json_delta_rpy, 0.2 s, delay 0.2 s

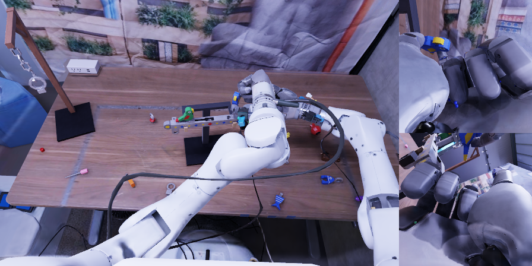R 613 -133 311, -16 85 50, -41 -52 75, 38, tips -52 -140 241, -48 -186 240, -19 -135 143, 4 -133 146, 21 -137 140. L 545 -65 325, 45 73 -51, 89 -33 32, 23, tips -79 150 215, -80 185 217, -35 141 113, -14 141 110, 7 145 107. Camera 30 10 881, 58 4 -81, 6 -100 0

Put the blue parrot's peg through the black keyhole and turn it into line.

{"right": {"position": {"x": -0.2, "y": 0.0, "z": -0.3}, "grip": 0.42}, "left": {"position": {"x": 2.0, "y": 4.1, "z": -0.8}, "rotation": {"roll": 0.2, "pitch": 0.1, "yaw": 0.7}, "grip": 0.00}}
